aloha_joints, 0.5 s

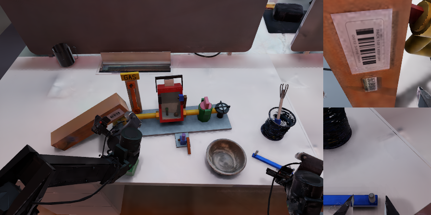R joints -6 58 10 19 20 13, 282 -384 50, 76 -41 -50, -48 -88 0, 29. L joints -33 101 42 32 -67 46, 401 244 106, 78 59 -21, 3 -36 -93, 87. Camera 0 1 707, 63 7 -77, 6 -100 -4
[-0.573, 1.767, 0.731, 0.561, -1.171, 0.811, 0.99, -0.109, 1.020, 0.172, 0.325, 0.349, 0.218, 0.33]

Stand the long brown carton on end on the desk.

[-0.477, 1.864, 0.746, 0.817, -1.099, 0.967, 0.99, -0.123, 1.174, 0.147, 0.527, 0.343, 0.206, 0.32]
